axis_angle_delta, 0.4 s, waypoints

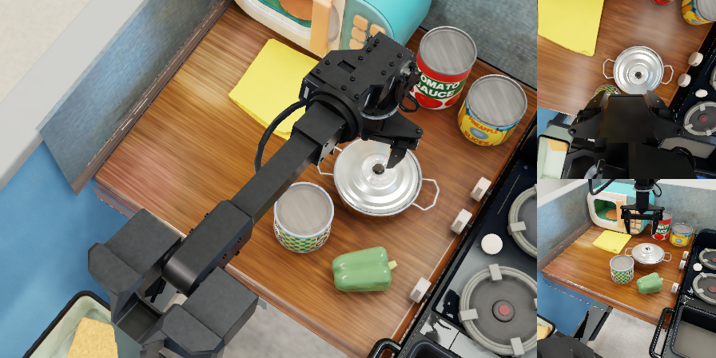R 345 -14 125, 0 0 -100, 34 -94 0, 55. Camera 1 -142 840, 33 24 -91, 58 -81 0

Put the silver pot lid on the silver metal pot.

position: -0.1 0.1 0.1; rotation: 0.02 0.39 0.92 0.1; gripper: 5.6
